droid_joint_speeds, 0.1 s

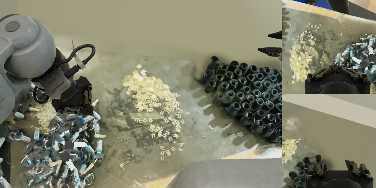R joints 44 3 -89 118 72 -26 -19, 474 -195 155, 49 59 -64, 76 -65 -1, 60. L joints -44 1 78 -125 -7 -24 76, 286 273 128, -5 -34 -94, -58 77 -25, 3. Camera -2 219 839, 43 -9 -90, -4 -100 7

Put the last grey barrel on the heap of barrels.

[0.00, 0.00, 0.00, 0.00, 0.00, 0.00, 0.00, 0.32, 0.11, 0.24, 0.05, 0.31, -0.17, 0.32, 0.40, 1.00]
